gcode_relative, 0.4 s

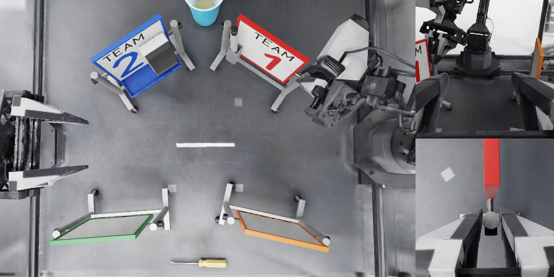R 132 -194 176, 32 47 -82, 84 -55 0, 14. L 0 175 321, 0 -100 5, -100 0 3, 57. Camera -7 -9 722, 4 0 -100, 0 -100 0

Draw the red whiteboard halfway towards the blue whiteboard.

T1 G91 G1 X-10.8 Y0.7 Z0.5 A0.4 B-0.1 C1.5 S0.0
T2 G91 G1 X-0.2 Y-4.8 Z-10.0 A4.8 B0.0 C-0.1 S56.8
